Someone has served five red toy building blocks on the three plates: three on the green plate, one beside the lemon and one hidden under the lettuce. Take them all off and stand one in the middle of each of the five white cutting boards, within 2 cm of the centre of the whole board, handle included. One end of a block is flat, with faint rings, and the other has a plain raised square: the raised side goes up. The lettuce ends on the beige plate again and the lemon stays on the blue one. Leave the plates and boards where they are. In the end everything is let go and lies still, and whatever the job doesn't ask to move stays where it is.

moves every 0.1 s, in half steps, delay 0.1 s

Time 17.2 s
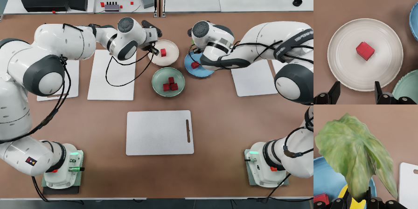C569 R576728427532587537589459519025e608605319 L495726426528590532577500436055e408613328

R568482453500508504490 L504504501
R560484455500508504490 L504504501
R559484459500508504490 L502504501
R549486461503506503490
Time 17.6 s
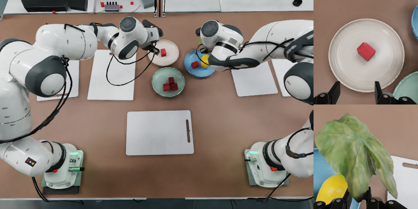C569 R585727425533587536590459516025e612602317 L495726426526591533578501437055e409613328

R544486464503504503490
R538486463
R536488463502504505490
R533486464502504505490
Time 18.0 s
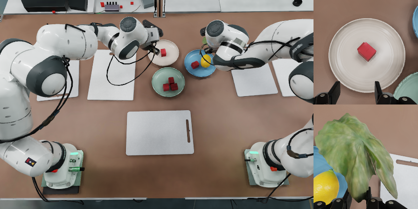C569 R590726424534587536590459515025e615600315 L495727426526591533578501437055e409614328

R533486466501504503490
R531486465
R531488465501504503490
R526488465
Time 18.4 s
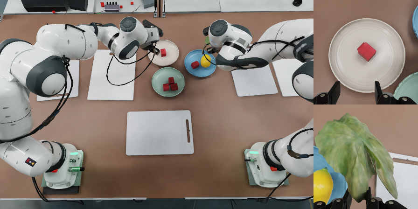C569 R594725424534587535590459514025e616599315 L495727426526591533578501437055e409614328

R522488466
R517488468
R512490468
R512490468
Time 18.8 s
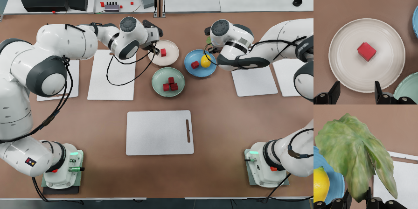C569 R595725424534587535590459513025e617599314 L495727426526591533578501437055e409614328

R512492468
R512492470
R508496473
R505498481
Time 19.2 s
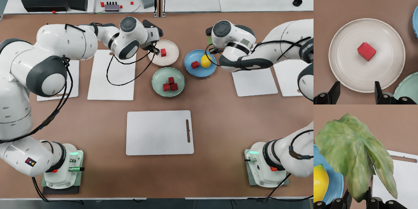C569 R596724421534587536591460513025e618598313 L495727426526591533578501437055e409614328

R502502490
R498504499
R496506505
R497506507
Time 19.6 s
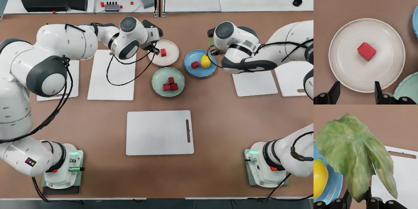C569 R597723419533588535591461513025e620596311 L495727426526591533578501437055e409614328

R497504507
R497504507
R497504507
R497504507
R499504508
R499504508
R499504508
R497504507
R498504506
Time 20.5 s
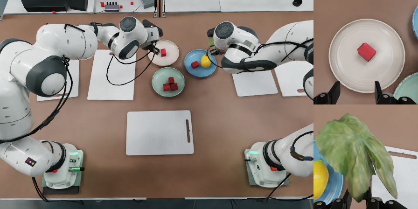C569 R597723419533588535591461513025e620596311 L495726427526591533578501437055e409614328

R499502504
hold
hold
hold
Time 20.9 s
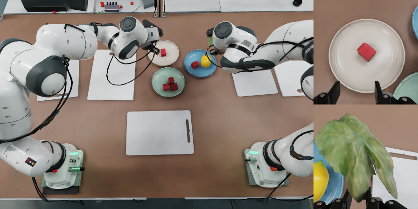C569 R597724420533587535591460513025e619597312 L495726427526591533578501437055e409614328

R501498496
R501498496
R501498496
R501498496
R501498496
R501498496 L511506504500486500507
R501498496 L521512508501470498507
R501498496 L532520512500456500507
R501498496 L543524517500450500500
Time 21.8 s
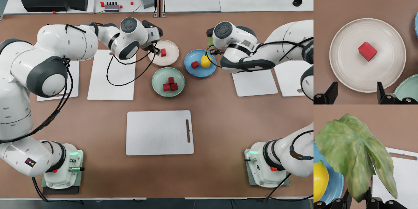C569 R597724420533587535591460513025e619597312 L495727426524591534582500443062e411614328

R501498496 L553526523502448501500
R501498496 L559530531504446501500
R501498496 L556534537504446501500
R501498496 L557536541504446501500
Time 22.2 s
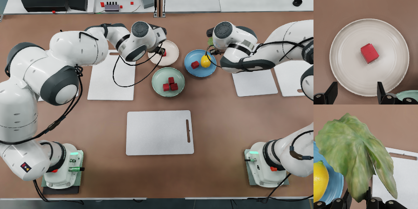C569 R597724420533587535591460513025e619597312 L499729425515592537594499466062e419617324

R501498496 L556536543506446502500
R501498496 L559534542506446502500
R501498496 L559532540506446502500
R501498496 L561532537506450502500
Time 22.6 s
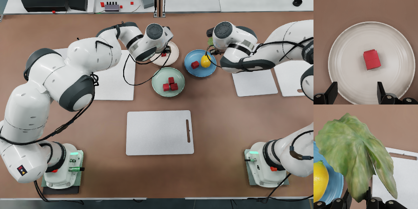C569 R597724420533587535591460513025e619597312 L504733428503592539600500493062e428624323

L555526530506464500500
L549528528504478500500
L541530522505486498500
L534530518503490497500
